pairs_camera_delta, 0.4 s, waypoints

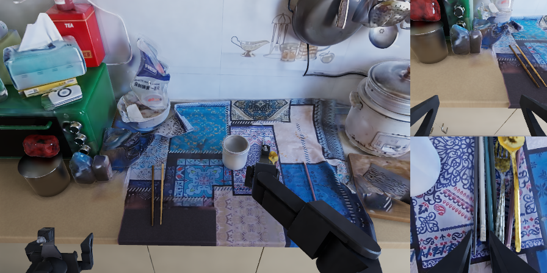R 184 156 1042, 10 30 95, 98 14 -14, 21. L -342 259 793, 2 -41 91, 100 0 -2, 100. Camera 872, 1 -70 -71

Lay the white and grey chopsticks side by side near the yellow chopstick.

R: position x=-2 y=+4 z=+4 rotation rx=-0.2 ry=-0.4 rz=-0.1 | L: position x=+1 y=+1 z=+0 rotation rx=+0.1 ry=+0.0 rz=+0.3 grip=-1
